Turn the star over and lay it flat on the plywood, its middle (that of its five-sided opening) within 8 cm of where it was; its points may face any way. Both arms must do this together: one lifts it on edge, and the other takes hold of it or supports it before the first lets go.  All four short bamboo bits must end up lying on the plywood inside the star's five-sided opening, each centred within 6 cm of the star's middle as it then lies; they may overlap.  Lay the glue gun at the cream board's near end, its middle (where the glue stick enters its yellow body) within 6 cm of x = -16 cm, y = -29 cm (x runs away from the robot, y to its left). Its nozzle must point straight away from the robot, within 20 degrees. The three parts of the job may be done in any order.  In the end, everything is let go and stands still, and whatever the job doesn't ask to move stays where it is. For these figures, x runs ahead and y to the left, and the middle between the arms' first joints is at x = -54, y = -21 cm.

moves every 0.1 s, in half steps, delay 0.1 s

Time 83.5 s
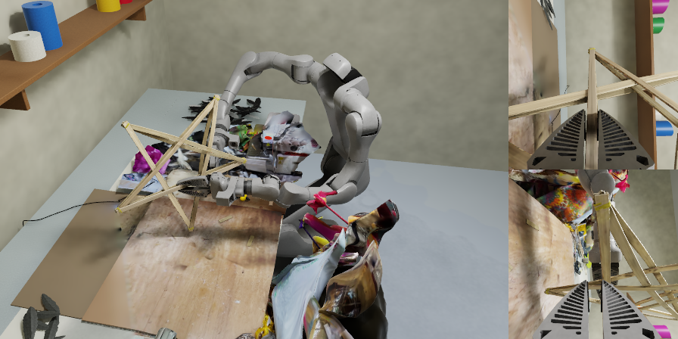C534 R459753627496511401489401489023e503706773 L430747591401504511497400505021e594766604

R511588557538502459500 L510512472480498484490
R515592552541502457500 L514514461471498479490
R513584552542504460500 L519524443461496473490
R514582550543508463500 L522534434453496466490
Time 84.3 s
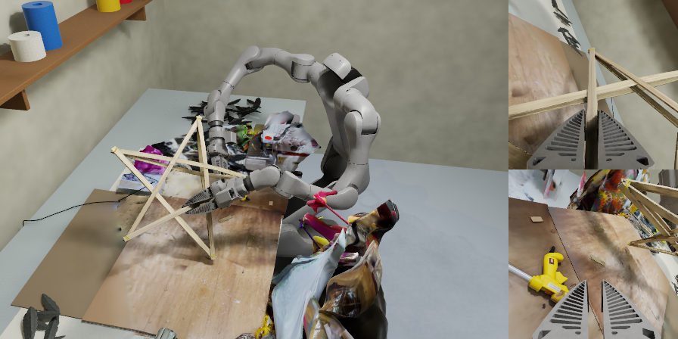C534 R465787652512565425439445442024e505700776 L438764573410544496460423549021e590759587

R520524614550508469500 L515574442454496462490
R522518616551508472500 L512576445457496465490
R521514601544508478500 L508578448459498466490
R516512585538508482500 L508582450460498464490
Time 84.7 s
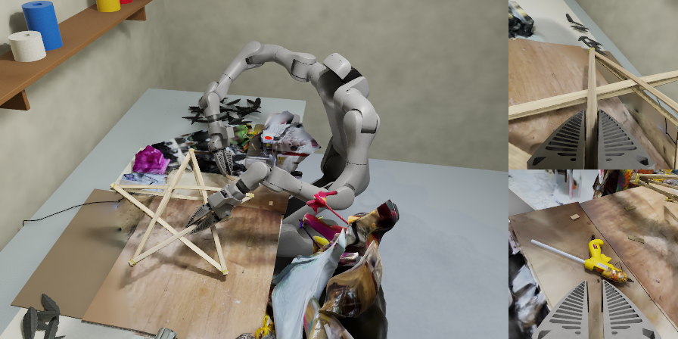C534 R471794677527585454427486433024e505696777 L442782560427563473440460569020e582754583

R512508560528506487500 L503580474467500467490e440512555
R507506539518504492500 L498574489474500473490
R504504518508502496500 L496560488482500481490
R502502507 L498548482486498486490
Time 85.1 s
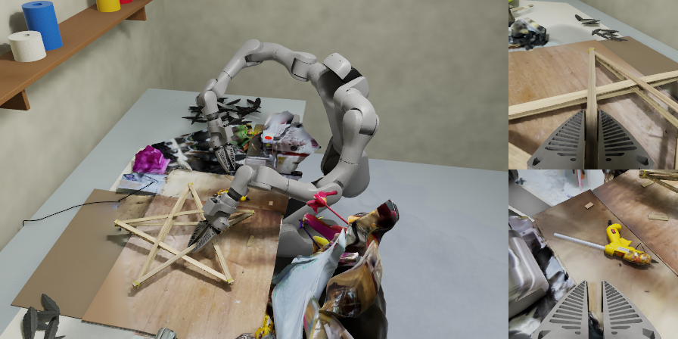C534 R473795686531588465425500434024e503693775 L443798556441570460435488575020e574756590

L500528483491498495490e487508529
L498520493e495516538
L498518510
L499512508
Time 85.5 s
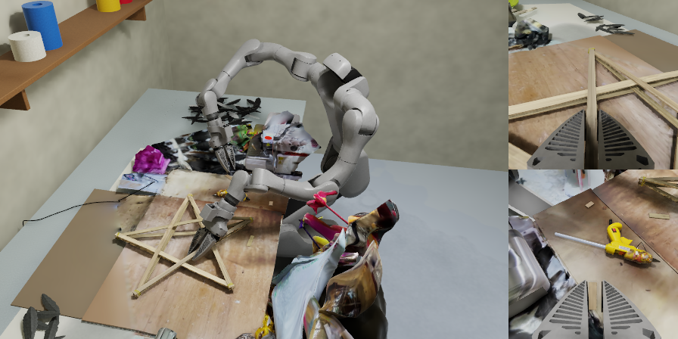C534 R473795686531588465425500434024e503693775 L442803554443570458434492575020e572756593

Re495486496 L501506496498498499525
Re493482495 L501504496498498499525e492508527
R490492492 L501502496500500500522e493508525
R497498497 L499504508
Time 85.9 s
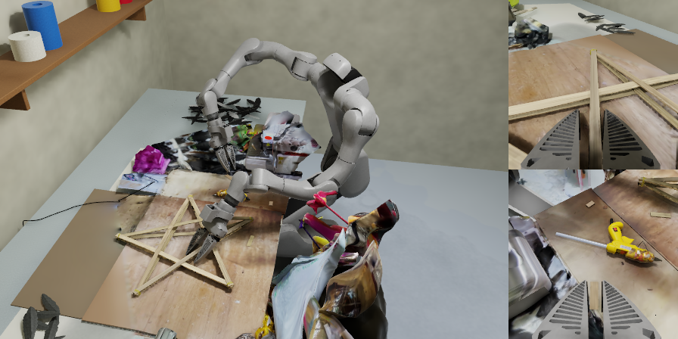C534 R473795686531588465425501434024e503691775 L442803554443570457434492575043e572757595

hold
hold
hold
hold
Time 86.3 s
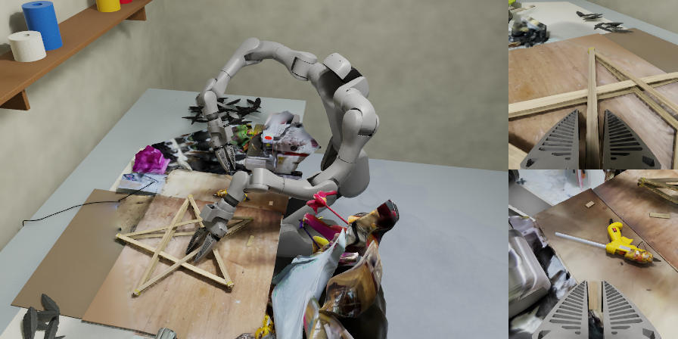C534 R473795686531588465425501434024e503691775 L442803554443570457434492575043e571757596

hold
hold
hold
hold
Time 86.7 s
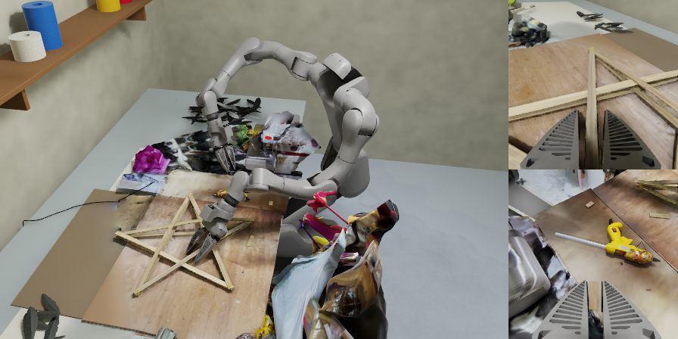C534 R473795686531588465425501434024e503691775 L442803554443570457434492575043e571758597

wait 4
L505490504
L510482508
R501518503 L517450512
R502538505 L523426519e486510550
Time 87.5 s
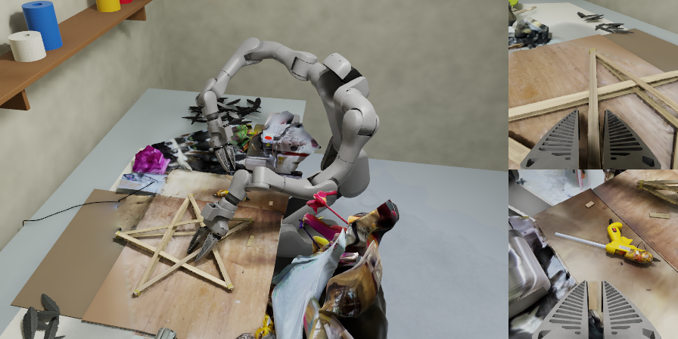C534 R473796686531588465425500434024e503691775 L444801554443570457434492575043e572758598

R506550506 L527396508498498510500e493516559
R506548506 L529380502498498518500
R506536506 L541382470494494528500
R506528506 L546386451491494535500
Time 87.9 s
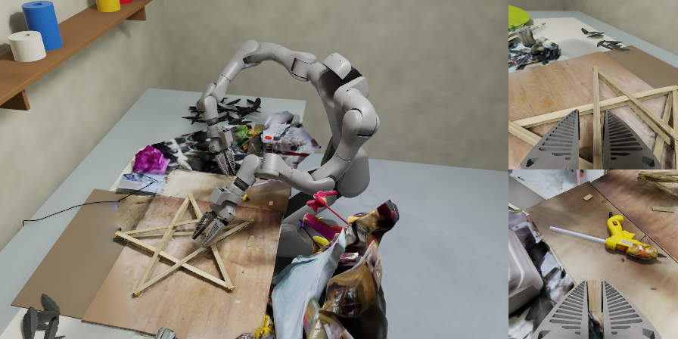C534 R473803686531588464425500434024e502693774 L451778552437563454433487573043e575761605

R506520506 L553390436492492540500
R504516506 L555390431492492540500e582522496
R504512506 L555390431491494542500e584516497
R504510506 L554390432491494542500
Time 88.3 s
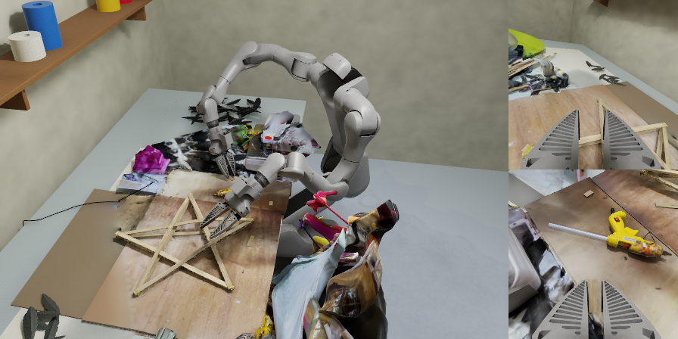C534 R473805686531588464425500434024e501694773 L460758540426543449435473571043e587765604

R503510503 L550402439493496536500
R503510503 L542412449495498532500
R504510506 L529438468496500522500
R504508506 L518460479499500515500
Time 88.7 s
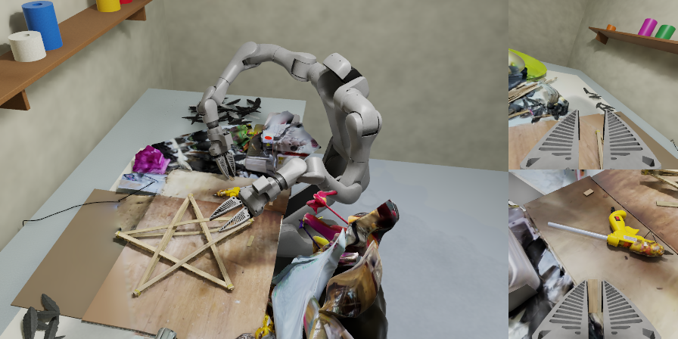C534 R473806686531588465425500434024e501694773 L470740528420522445441461571043e600767603

R502508505 L507478492499500508500
R502510505 L500488500
R502508505 L499494504
R503504503 L499494502
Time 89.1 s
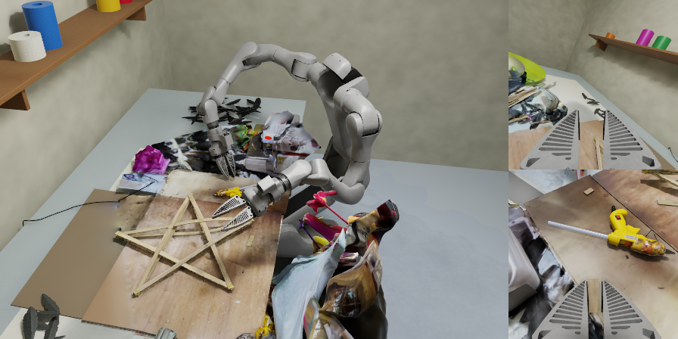C534 R473807686531588465425500434024e501695773 L471737526419519445442459571043e603767604

R501504503 L499494502
R501504503 L497492501
L497494501
hold
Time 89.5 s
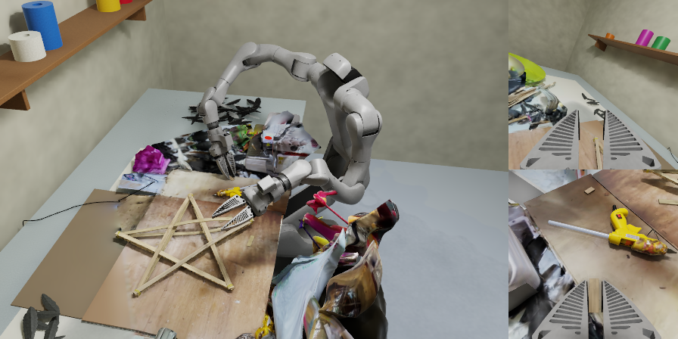C534 R473807687531588465425500434024e501695773 L471736527419518445443459571043e603767604

hold
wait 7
R500500500500500500495
R500500500500500500495
R500500500500500500495
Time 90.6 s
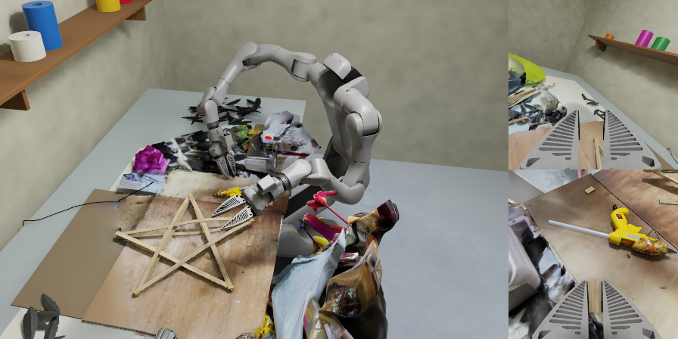C534 R473807687531588465425501434020e501695773 L471736526419518445443459571043e603767603

R501500498500500500493
R500500500500500500495
R498500499500500500494
R498498499500500500495
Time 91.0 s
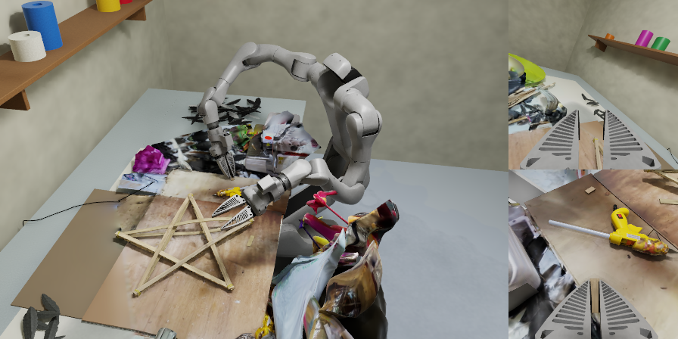C534 R473807687531588465425501434013e501695773 L471736526419518445443459571043e603767603

R500498500500500500495
R500496500
R498494499
R498494495
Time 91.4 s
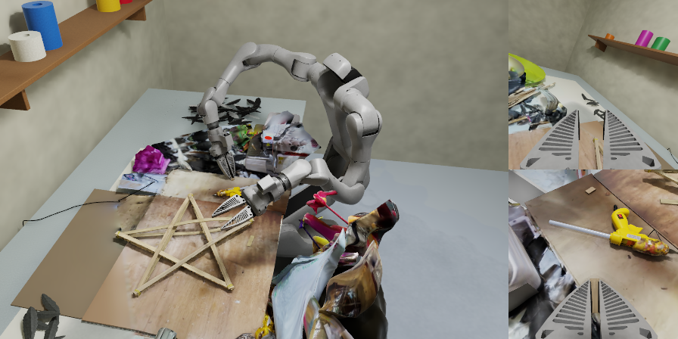C534 R474807687532588465425501434012e501695772 L471736526419518445443459571043e603767603

R495494490500502500507
R494492476
R493490466
R495474468
R496462477
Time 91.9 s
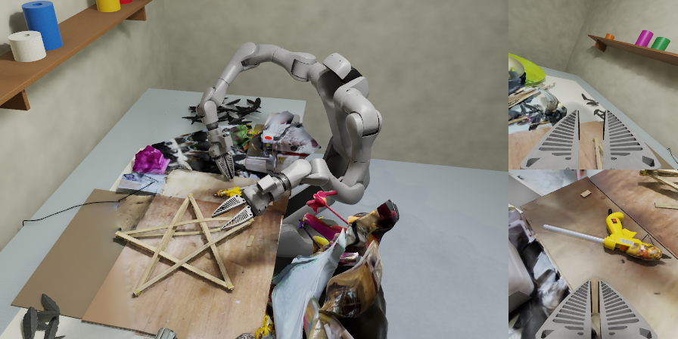C534 R473806683531588465425501434012e499694771 L471736526419518445443459571043e603767603

R497454486
R496456492
R497470497
R497484497
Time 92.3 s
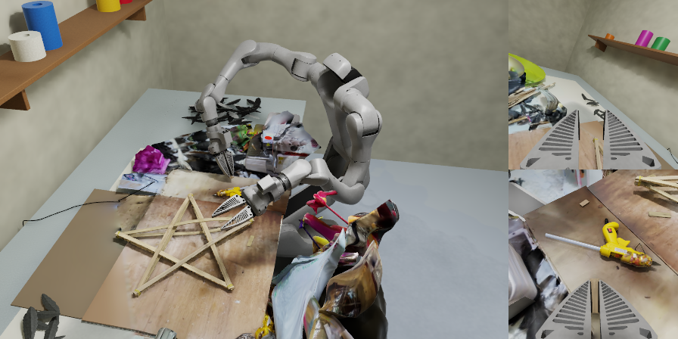C534 R472799681531588465425501434012e499692771 L471736526419518445443459571043e603767603

R499492497
R499494497
R499494497
R498494499
hold
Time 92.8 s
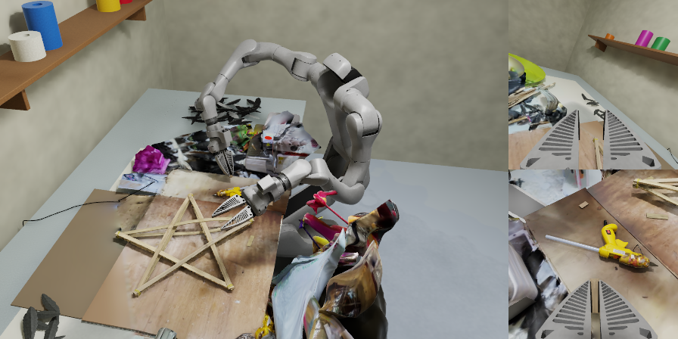C534 R472798680531588465425501434012e499691771 L471736526419518445443459571043e603767603

hold
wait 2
R496498488499502502509
R492494474501506503500
R481488440500514506500
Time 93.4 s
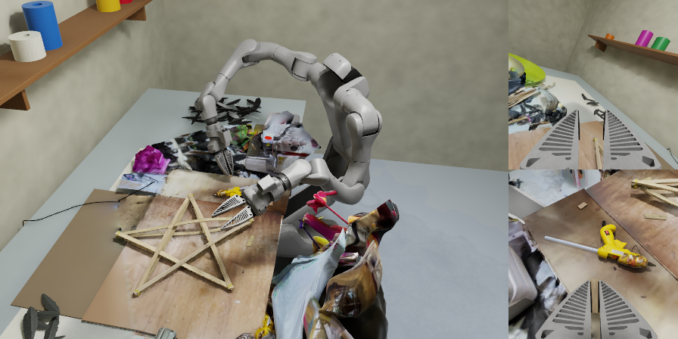C534 R472797679530588465424501435012e499691770 L471736526419518445443459571043e603767603

R473484416499518508500
R468480395500524511500
R465478381500528513500
R464482376499528515500e465508438
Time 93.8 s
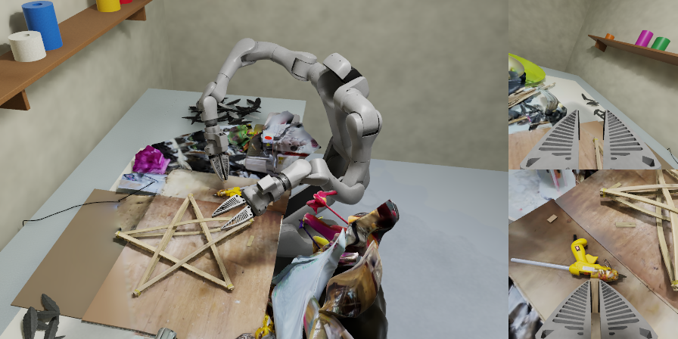C534 R464792658517590459413494451012e493689761 L471736526419518445443459571043e603767603

R466488377498528512500e466520428
R477508383499530508500
R473508382498530510500
R470506376497530509500
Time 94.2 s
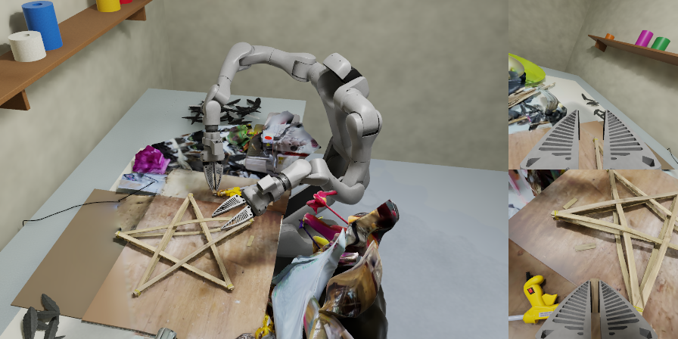C534 R456788635501589455406485469012e487690748 L471736526419518445443459571043e603767603

R470508376495528509500e484552396
R471508375494528511500e493562391
R478516379493530508500
R479514377491528507500
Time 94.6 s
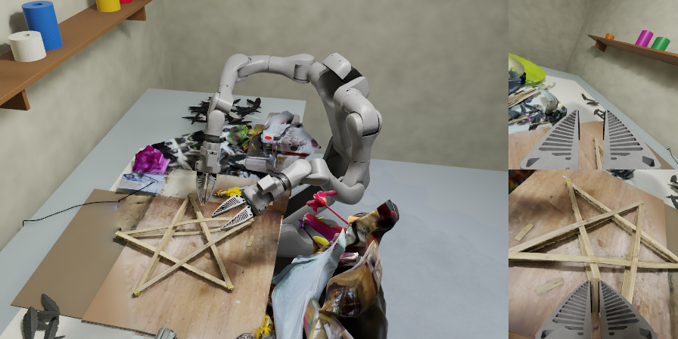C534 R447785609483585451403476492012e485697728 L471736526419518445443459571043e603767603

R476510374491528507500
R477514377491528507500
R480516378489526507500e556558374
R489538402492518505500e561560397
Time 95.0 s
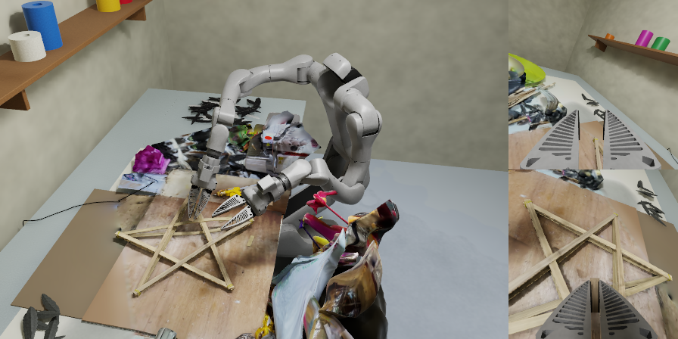C534 R438784585467580450406470515012e490706705 L471736526419518445443459571043e603767603

R494566428495514502500
R498576452497508501500
R499576468
R501568481
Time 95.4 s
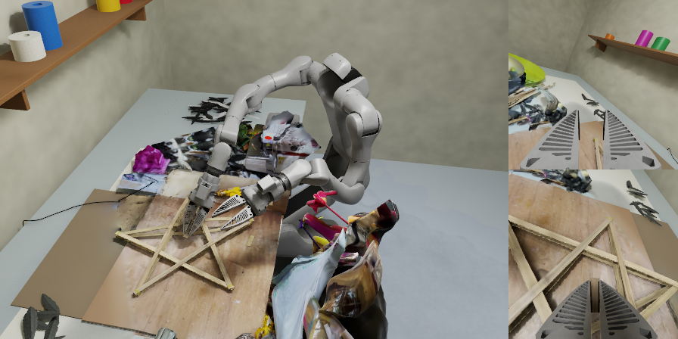C534 R435794573461577450408469524012e500715689 L471736526419518445443459571043e603767603

R497550484
R498532489
R501520492
R502512494499498502514
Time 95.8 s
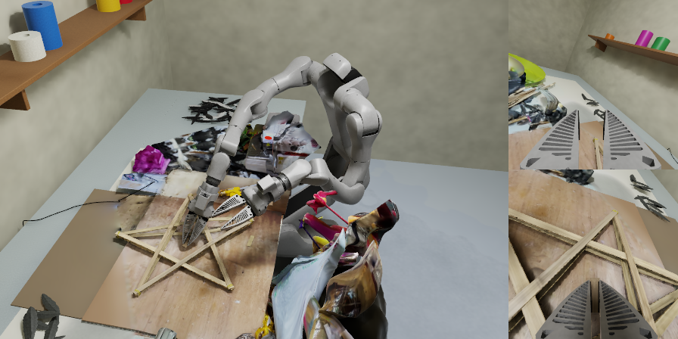C534 R434802570461577450408469524012e505718684 L471736526419518445443459571043e603767603

R503508499499498502513
R501508503499500502508
R499506504
R502506501
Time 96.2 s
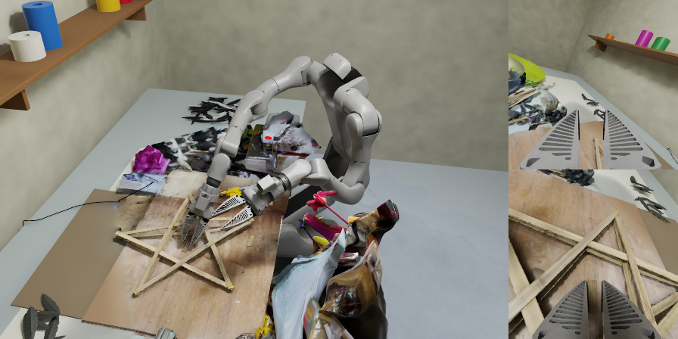C534 R434802570460577450408468524023e506719684 L471736526419518445443459571043e603767603

hold
hold
hold
hold
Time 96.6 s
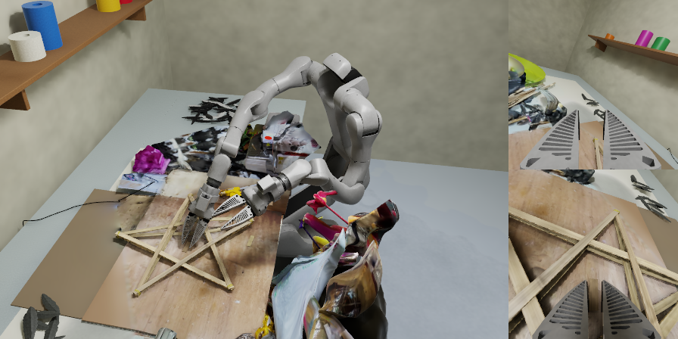C534 R434803570460577450408469524023e506719684 L471736526419518445443459571043e603767603

hold
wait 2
R502494505
R505486508
R507462515
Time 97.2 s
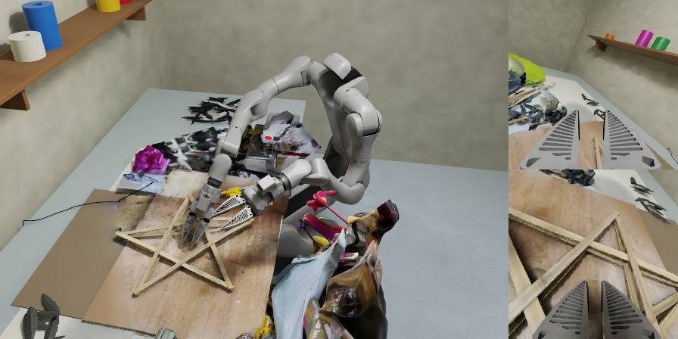C534 R435802570460576449408468524023e504719685 L471736526419518445443459571043e603767603

R507438517
R513418524499496497500
R521416529495494496500
R537432543491490495500e455498584
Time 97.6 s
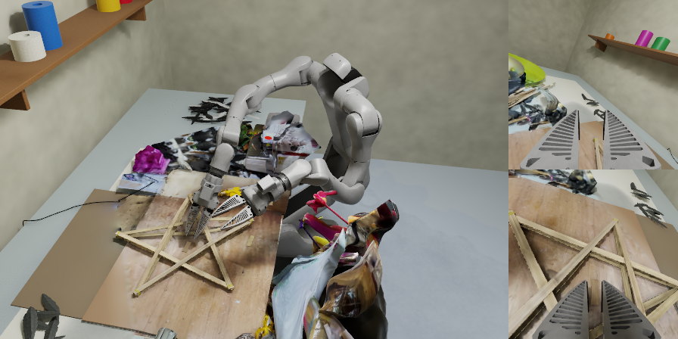C534 R440791572463577448407470523023e498716693 L471736526419518445443459571043e603767603

R555454554491486490500e465516598
R573492575496488488500
R586510586498490487500
R596522592503494486500
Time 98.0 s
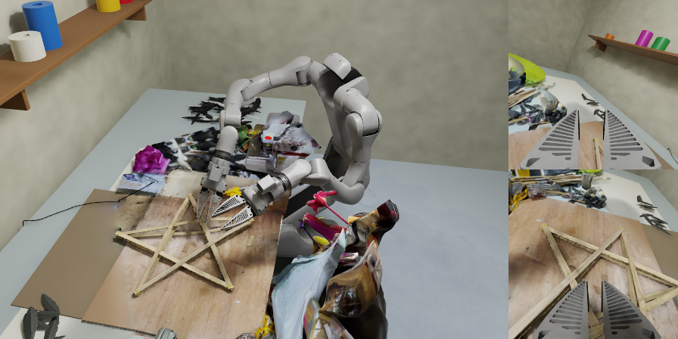C534 R455782584474575439403479515023e491718712 L471736526419518445443459571043e603767603

R595526596509498488500
R597528595510498489500
R600528594510496489500
R600528594509496488500
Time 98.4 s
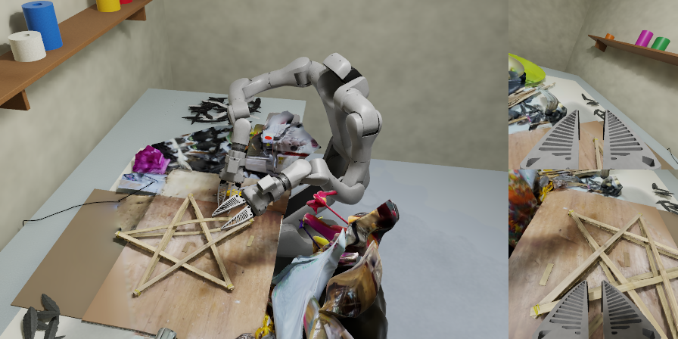C534 R473785599480579442402485513023e492723725 L471736526419518445443459571043e603767603

R601528592509498488500
R600528594510498489500
R601526592510498489500
R599524591510498489500e507490562
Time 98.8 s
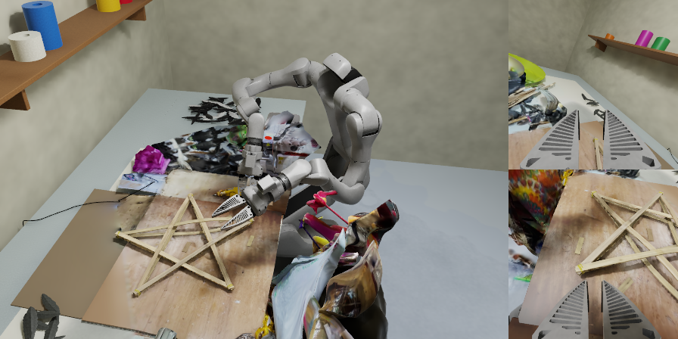C534 R495791619488584448401493510023e494727738 L471736526419518445443459571043e603767603

R599524589509498488500e507484564
R579512575507498492500
R569512568506500494500
R549510547504500495500
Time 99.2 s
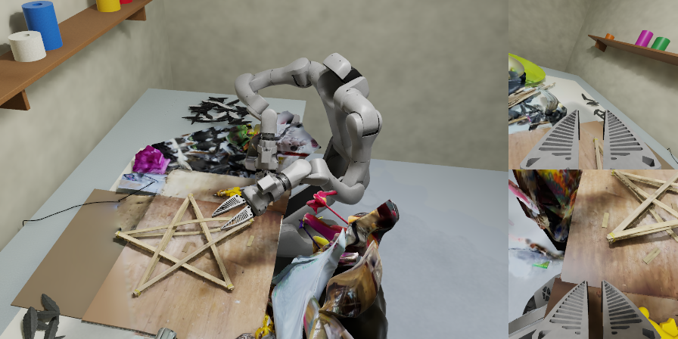C534 R513794634494588452400498509023e496725748 L471736526419518445443459571043e603767603

R537510533504500495500e500482523
R519508518e494480511
R497494501
R496496501
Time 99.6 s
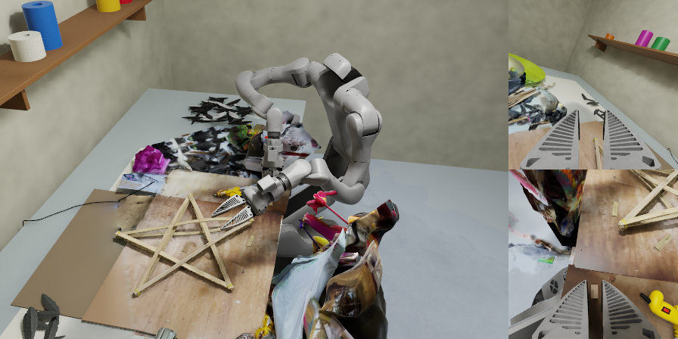C534 R518796638496588453400500509023e496724751 L471736526419518445443459571043e603767603

hold
hold
hold
hold
hold
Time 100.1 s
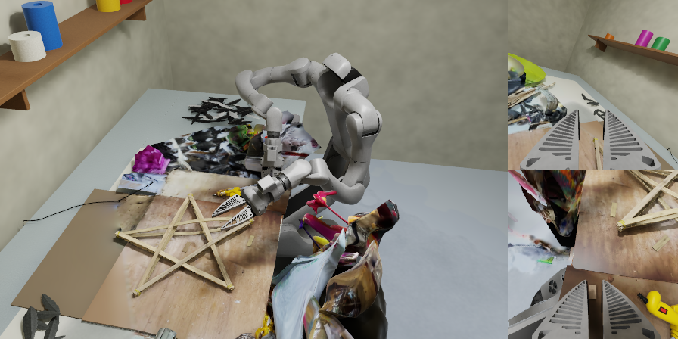C534 R517796638496588454400500509023e497724751 L471736526419518445443459571043e603767603

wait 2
R503522503500496500500
R505542504500492500500
R505550508
R504546508
R502534505
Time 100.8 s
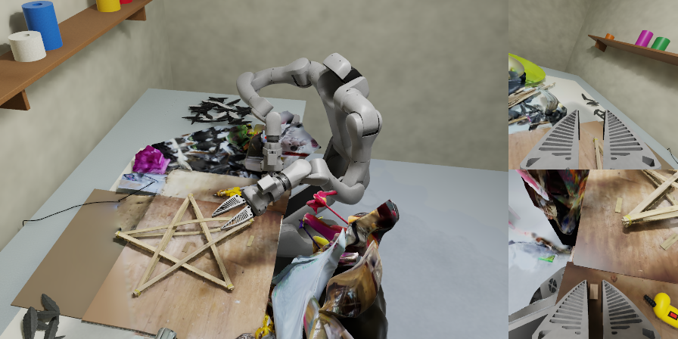C534 R518803638498588453400500505023e499727753 L471736526419518445443459571043e603767603

R502524505
R501516503
R499512502e497496501
R499508502e497494501
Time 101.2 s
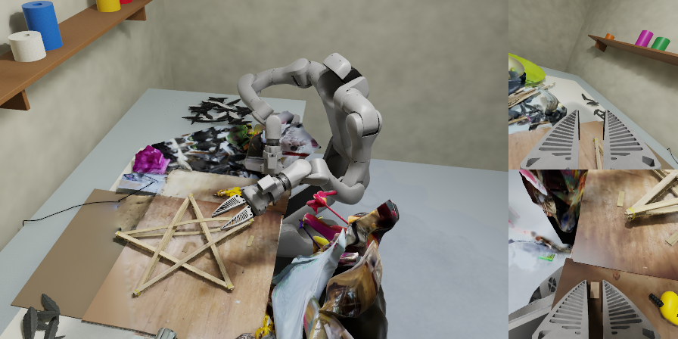C534 R519806639498589454400501505023e500728753 L471736526419518445443459571043e603767603

R491500497
R491502497
R492502497
R494502498500502500495
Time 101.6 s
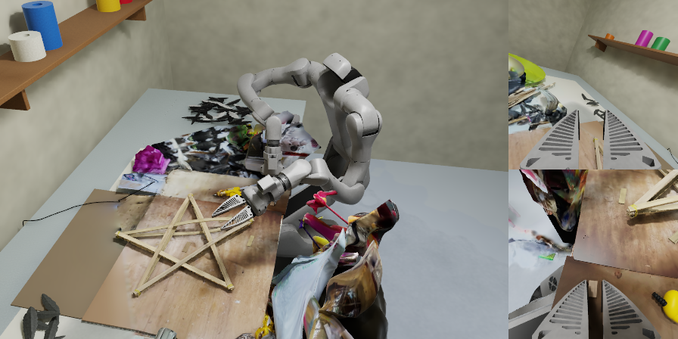C534 R519807639498589454400501505023e500728754 L471736526419518445443459571043e603767603

R496504499500500500495
R498502499500500500494
R496502499499500502494
R496502501499500502495
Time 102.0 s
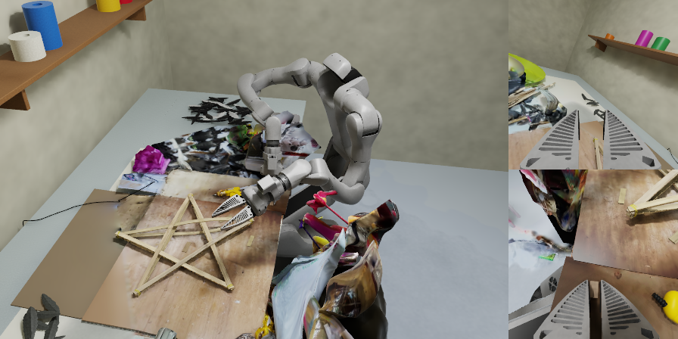C534 R519807639498588453400501505015e500728754 L471736526419518445443459571043e603767603

R497500501500500500495
R502490501500500500495
R502480501500500500495
R499460497500500500507
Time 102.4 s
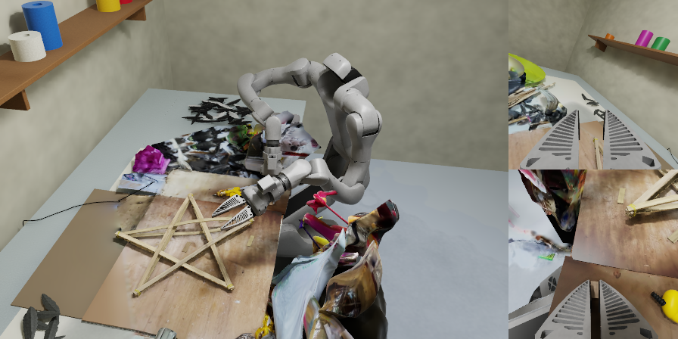C534 R519806640499589454400501505013e499727753 L471736526419518445443459571043e603767603

R493444495
R491450495
R493462495e482464498
R494480498e487474500
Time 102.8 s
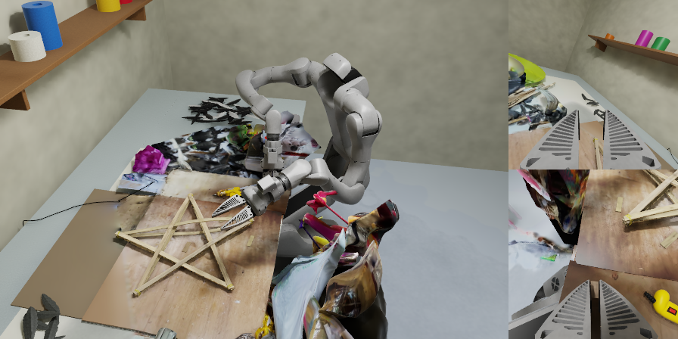C534 R519799639499589454400502506013e497723752 L471736526419518445443459571043e603767603

R491488495
R497494497
R499496497
hold
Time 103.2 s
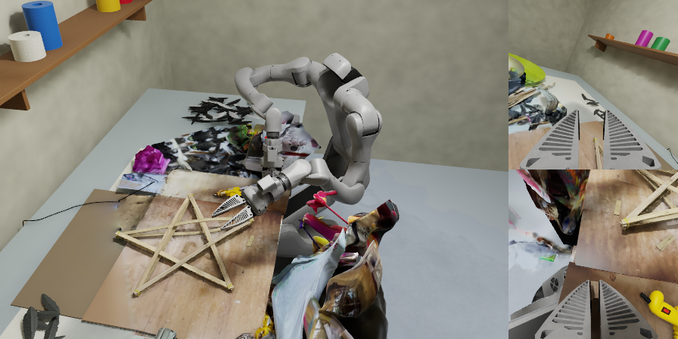C534 R518797639498589454400501506013e495720752 L471736526419518445443459571043e603767603

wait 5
R490498492500502500509
R481494482499506502500
R453486460497512501500
R432482441497514503500
R409476422496520505500
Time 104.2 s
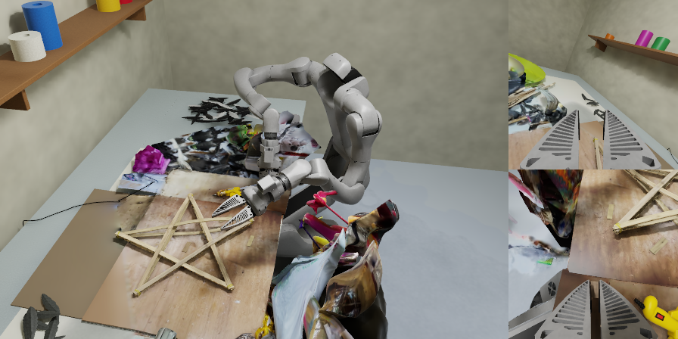C534 R511795633495588453401501512014e493719746 L471736526419518445443459571043e603767603

R400472413496522505500e471472432
R394472406494524504500e475470429
R394474406494524504500
R397482407494522504500
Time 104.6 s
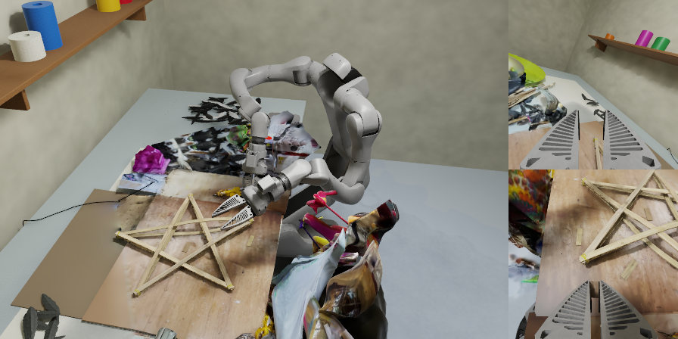C534 R492791618486587453404499527014e489716736 L471736526419518445443459571043e603767603

R399486408494522504500
R396484405492522504500
R395484402492524504500
R397484403492524505500
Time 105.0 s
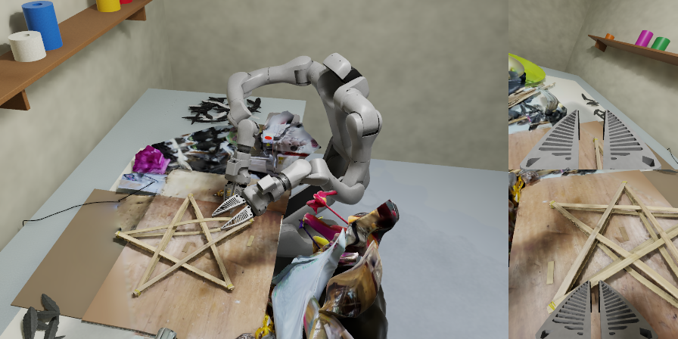C534 R472789601477585453409499542013e489714721 L471736526419518445443459571043e603767603

R399484402490522505500
R404488408490520503500
R406494413492520504500
R426516428494516504500
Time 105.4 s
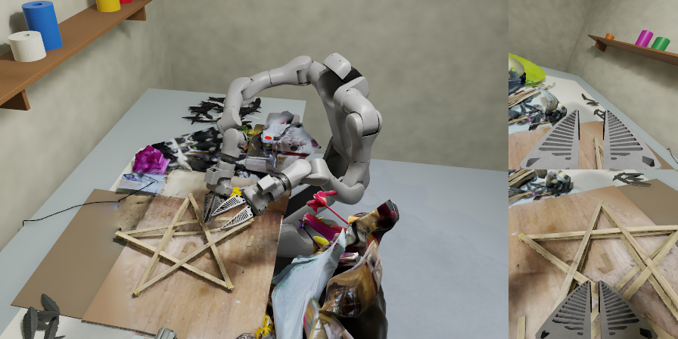C534 R451788583468582452417500556013e492714704 L471736526419518445443459571043e603767603

R446540444495512502500
R471562464497506501500
R489576479
R497566486
